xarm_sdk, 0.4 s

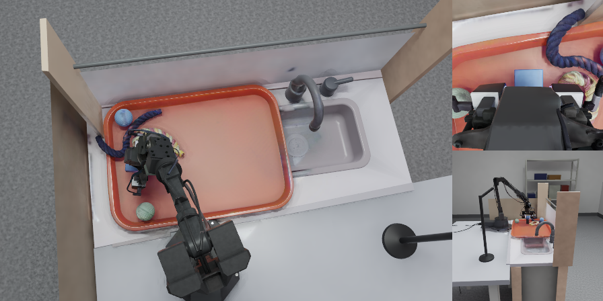R 203 130 121, 4 37 -93, 100 -8 1, 41. Camera 0 1 947, 26 -7 -96, -7 -100 5
arm.set_servo_cartesian([202.7, 129.7, 121.4, 179.6, -21.7, 85.5])
arm.set_gripper_position(836)

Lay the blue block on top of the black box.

arm.set_servo_cartesian([204.1, 123.0, 160.2, 178.8, -21.2, 85.6])
arm.set_gripper_position(849)
